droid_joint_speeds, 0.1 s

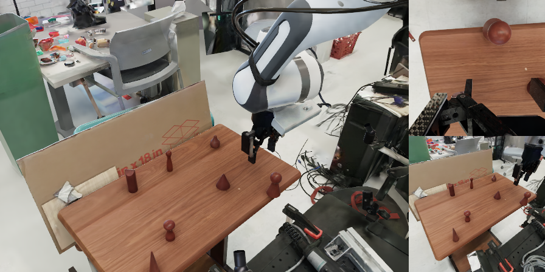R joints -8 16 -8 -135 4 151 -19, 490 -146 99, 0 0 -100, 0 100 0, 71. Camera 25 443 713, 61 -51 -60, -64 -77 0

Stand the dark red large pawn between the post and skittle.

[-0.01, -0.06, -0.01, -0.14, -0.01, 0.08, -0.02, 0.19]
